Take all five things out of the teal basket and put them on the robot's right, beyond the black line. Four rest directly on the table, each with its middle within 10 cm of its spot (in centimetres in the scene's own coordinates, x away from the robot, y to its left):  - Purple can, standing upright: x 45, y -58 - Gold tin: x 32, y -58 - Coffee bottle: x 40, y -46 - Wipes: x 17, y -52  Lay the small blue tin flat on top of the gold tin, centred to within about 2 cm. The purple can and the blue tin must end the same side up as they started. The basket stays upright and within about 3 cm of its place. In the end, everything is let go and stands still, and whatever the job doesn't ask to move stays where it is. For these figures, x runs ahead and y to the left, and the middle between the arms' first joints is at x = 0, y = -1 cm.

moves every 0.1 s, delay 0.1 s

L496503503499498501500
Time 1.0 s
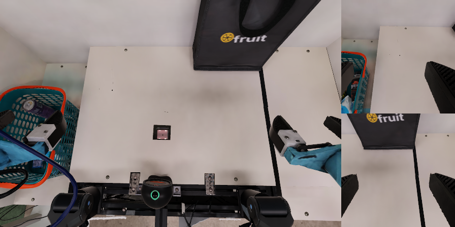C575 R575595274501565576600499500095 L432593276503559581600498498095

L491507505498496501500
L478516513495491503500
L467524519492488504500
L452535526488484504494
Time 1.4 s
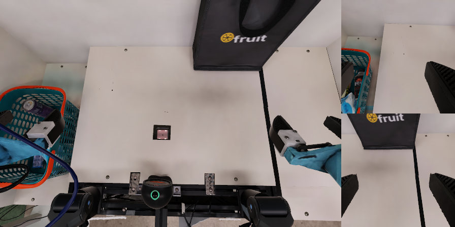C575 R575595274501565576600499500095 L428596278497561579600500504095

L440542529485481505494
L434548530483481502485
L431551528483481500488
L428552525485482498492
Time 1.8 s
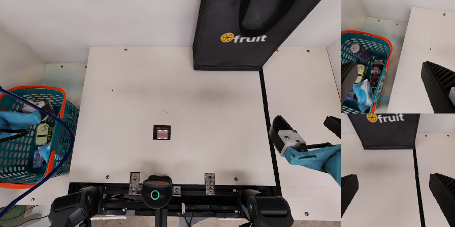C575 R575595274501565576600499500095 L409610287479575563597506524081

L428553524487484497500
L429552522490485496500
L429551523493486495500
L432551523497487495500
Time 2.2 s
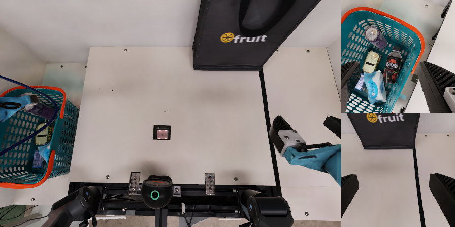C575 R575595274501565576600499500095 L386631294473586543591508541077

L435552523500488495500
L446550522502490496500
L454547521504492497500
L468539519504495499500
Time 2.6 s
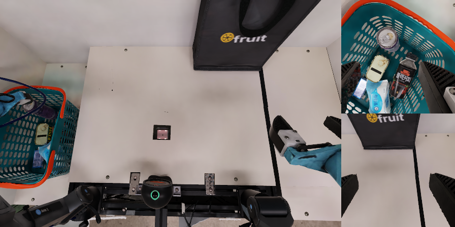C575 R575595274501565576600499500095 L366650299474590536585504552077

L477533517504497500500
L486522513503498501500
L491515510
L496507506
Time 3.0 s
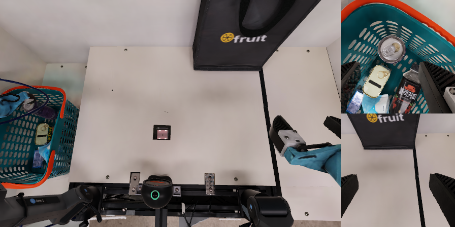C575 R575595274501565576600499500095 L360662304473589537584503555077

L498503503
hold
hold
hold
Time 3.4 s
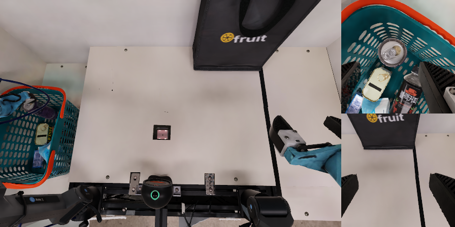C575 R575595274501565576600499500095 L359663304472589537584503555077

L499505502
L499509503
L497522505
L496532507500499499500
L494541509
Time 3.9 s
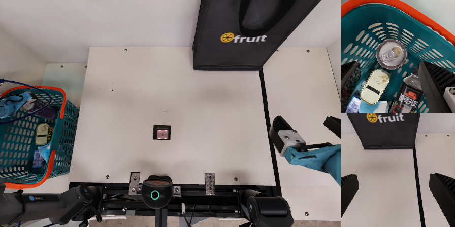C575 R575595274501565576600499500095 L358667305472589537583502555077

L493545510
L493539510
L493533510
L495521508
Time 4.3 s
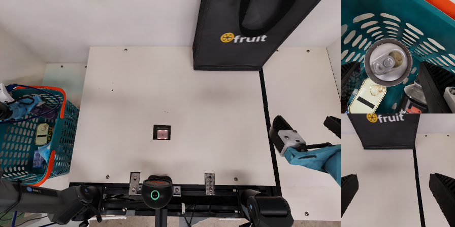C575 R575595274501565576600499500095 L356682308473589536583502556077

L496513507
L497504506
L497499505
L498497505501500501460
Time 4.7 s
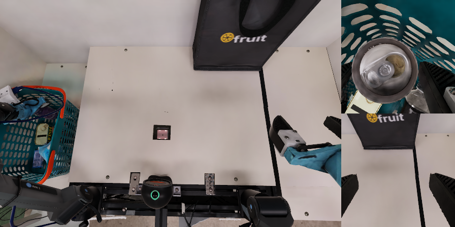C575 R575595274501565576600499500095 L356687308474589536583502556077

L498496505501500501460
L498496504501500501460
L498496504501500501460
L498496504501500501460
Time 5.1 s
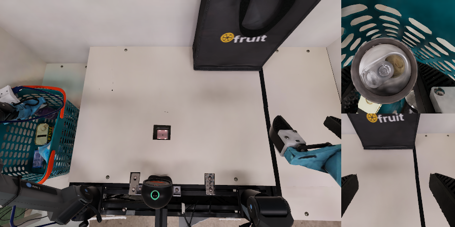C575 R575595274501565576600499500095 L356687309474589536583502556056

L498497503501500501460
L499493501
L500488499
L502478497
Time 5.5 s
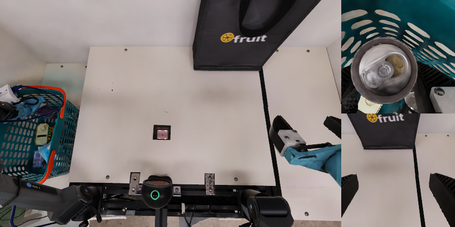C575 R575595274501565576600499500095 L355687309473589537582502557056

L504469495
L504472495
L503478496
L503488497
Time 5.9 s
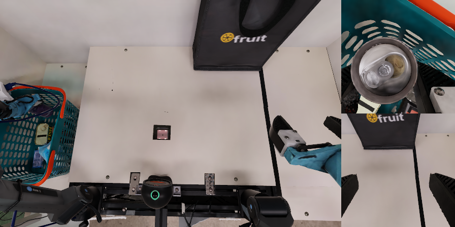C575 R575595274501565576600499500095 L355679309472588538582502557056

L503494497
L502497497
L502497498
L502497498
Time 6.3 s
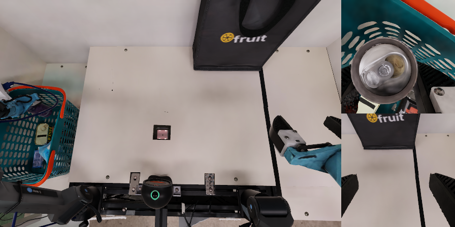C575 R575595274501565576600499500095 L356677309472589537582502557056

L501497498
L501499499
hold
hold
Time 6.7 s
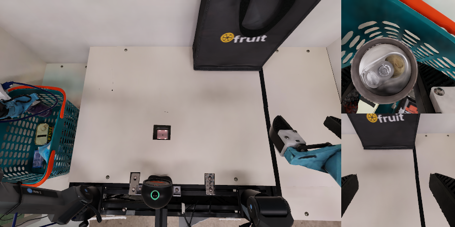C575 R575595274501565576600499500095 L356677308473589537582502557056

hold
L503497500499503500490
L507493500498505501490
L515484500494512504490
L522476502492518507490
L533465502488527511490
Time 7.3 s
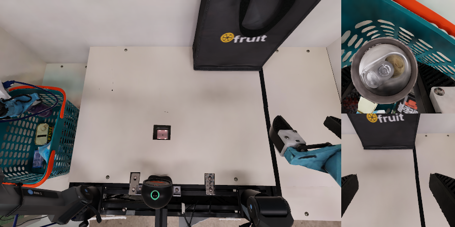C575 R575595274501565576600499500095 L359674308474589536586505551056

L541457502486532513490
L547449501485536517490
L550445499485537518490
L554443498486537520490
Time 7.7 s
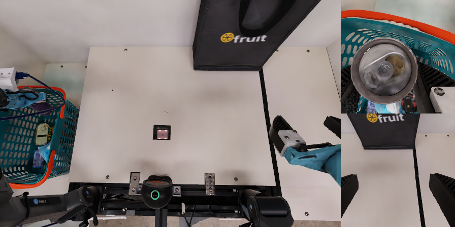C575 R575595274501565576600499500095 L373659309473590533596523516056

L556442497487537521490
L561444497490535519490
L564446496492533517490
L569456496496529510490
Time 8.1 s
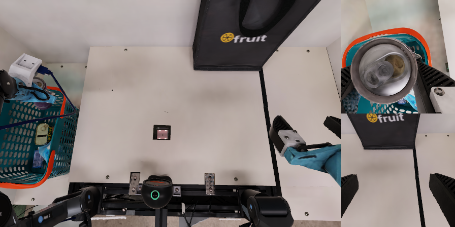C575 R575595274501565576600499500095 L393639309467588535586543472056

L573466497498525504490
L579480498500520496490
L584489498500517490490
L588498498499514484490
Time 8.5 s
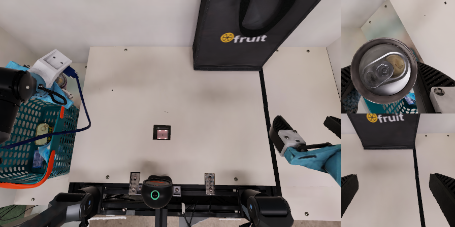C575 R575595274501565576600499500095 L418628308475587543572546449056

L591502497498513481490
L592505496497511480490
L592508495496510480490
L592512494494509481490
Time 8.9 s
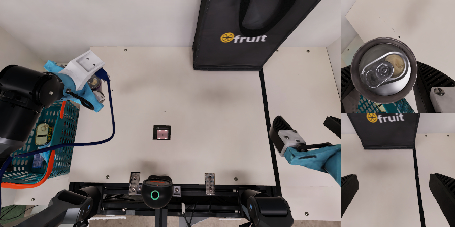C575 R575595274501565576600499500095 L447627307498590544571532437056

L592514494493509481490
L589515495494508482490
L585516495495507482490
L573520496496505485490
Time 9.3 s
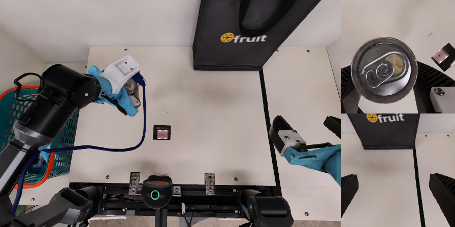C575 R575595274501565576600499500095 L475631304519591536568514428056

L563522497497504487490
L544528500498502491490
L529535500498501494490
L515540501498500497490
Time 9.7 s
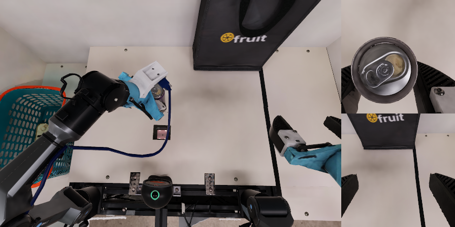C575 R575595274501565576600499500095 L493638302532589533566504425056

L508541502
L505532502
L505524502
L504514502
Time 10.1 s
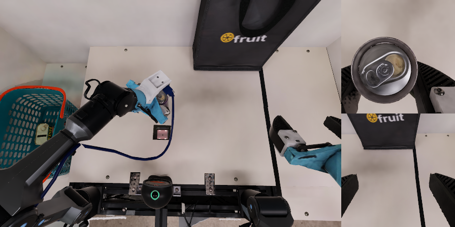C575 R575595274501565576600499500095 L495649302533589532566502425056

L504509501
L503507500499500499524
L503506500499500499524
L503506500499500499520
